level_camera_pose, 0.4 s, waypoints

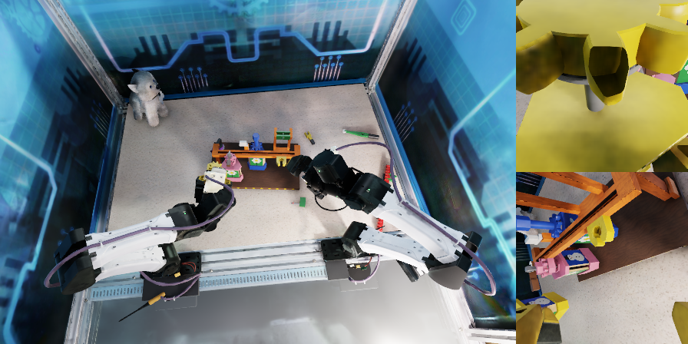R 113 759 391, -48 67 57, 66 70 -27, 84. L -156 808 396, -1 42 91, 98 20 -9, 55. Camera 982, -2 89 47, 100 2 0
R528690348452567557566570473084 L461702349499542591598520491055

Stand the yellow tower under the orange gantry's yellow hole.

L490696341537534587592497462014
